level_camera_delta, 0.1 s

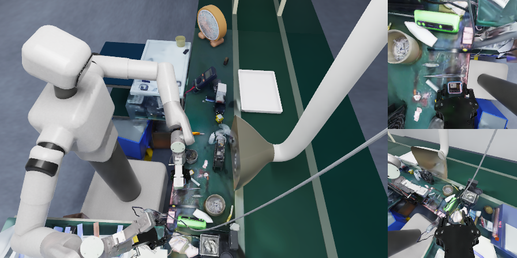R -104 859 163, 71 61 35, 44 0 -90, 41. L -63 1084 434, 2 95 -31, -100 0 -6, 57. Camera 1099, 0 83 56, 100 0 0

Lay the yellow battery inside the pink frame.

R513538556494479507499 L502483503500500500501
